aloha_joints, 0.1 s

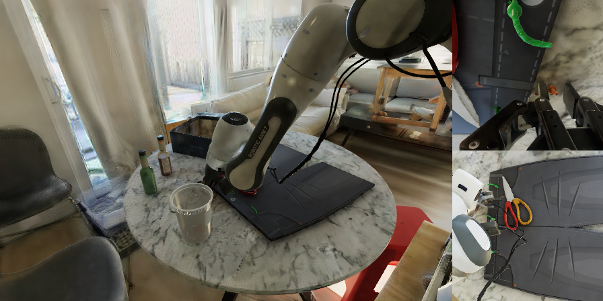R joints 15 41 -2 -112 -17 177 22, 680 184 15, 40 6 -91, -14 99 1, 24. Camera 112 516 515, 72 -53 -45, -61 -79 -3
[0.270, 0.718, -0.037, -1.950, -0.296, 3.094, 0.384, 0.27]

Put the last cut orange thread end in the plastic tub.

[0.270, 0.715, -0.036, -1.953, -0.296, 3.092, 0.384, 0.27]
